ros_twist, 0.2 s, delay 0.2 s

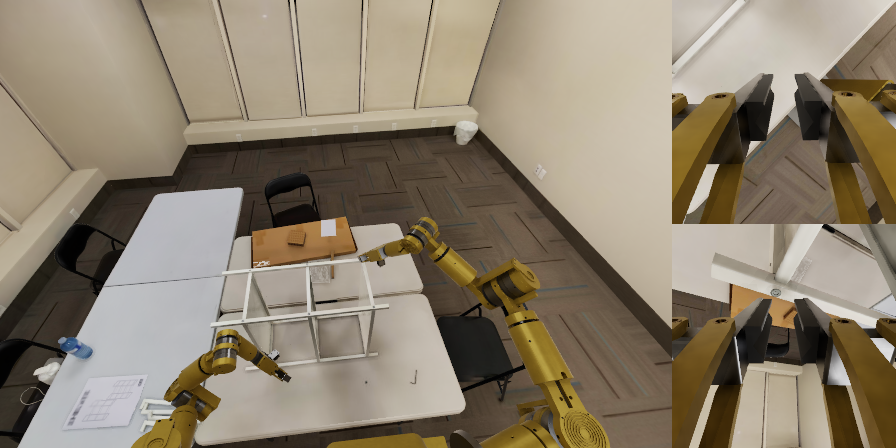R 683 -110 545, 55 26 -80, -42 91 1, 19. L 323 245 300, -4 -32 -95, -65 -71 26, 17. Camera -43 52 1480, 70 -5 -71, -9 -100 -2

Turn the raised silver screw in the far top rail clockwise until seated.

right_twist: {linear: {x: 0.014, y: -0.007, z: 0.003}, angular: {x: 0.05, y: -0.08, z: 0.10}}
right_gripper: {position: 0.020}
left_twist: {linear: {x: 0.000, y: 0.000, z: 0.000}, angular: {x: 0.00, y: 0.00, z: 0.00}}
left_gripper: {position: 0.017}
